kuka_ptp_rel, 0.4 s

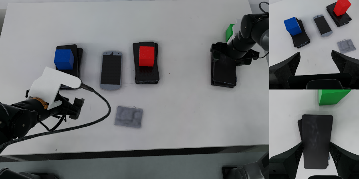R joints -2 111 -74 -4 52 13, 385 -318 43, 12 -3 -99, -24 -97 0, 73. L joints -22 57 -29 -7 29 6, 230 196 118, 52 -21 -83, -38 -93 0, 93. Camera -13 11 728, 40 -2 -92, -2 -100 1

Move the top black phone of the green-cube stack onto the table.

R: PTP_REL {A1 -1.95, A2 -6.74, A3 6.03, A4 -0.13, A5 0.83, A6 0.63}
R: GRIP(68.0)
L: GRIP(93.8)
